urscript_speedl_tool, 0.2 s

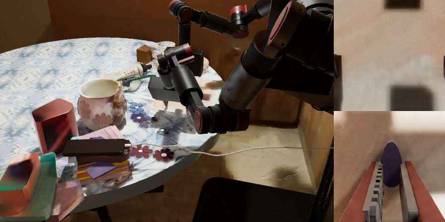R 60 644 1195, 0 100 0, -96 0 28, 10. L 32 649 1089, 16 81 57, 96 0 -27, 70. Camera 666, 0 53 85, 100 1 0

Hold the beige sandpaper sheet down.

speedl(in_tool([0.000, 0.000, 0.009, 0.00, 0.00, 0.00]), a=5) # right
rq_move(255) # right
speedl(in_tool([-0.005, 0.001, 0.006, 0.00, 0.00, 0.00]), a=5) # left
rq_move(0) # left
